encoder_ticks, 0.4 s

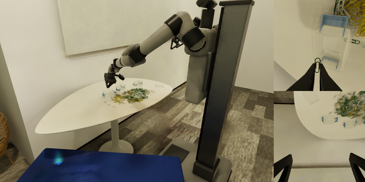R joints 45 77 109 -142 23 -68 -92, 275 -243 360, 57 1 -82, -3 100 -1, 90. L joints -46 26 -54 -68 -41 9 -53, 608 153 81, 39 1 -92, -84 43 -35, 7. Camera -319 979 540, 57 -73 -38, -79 -62 0
2565,2928,3285,429,2309,1274,1002,90,1519,2345,1438,1269,1579,2147,1446,7

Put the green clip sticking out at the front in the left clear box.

2565,2928,3285,429,2309,1274,1002,90,1524,2342,1439,1274,1574,2140,1451,6
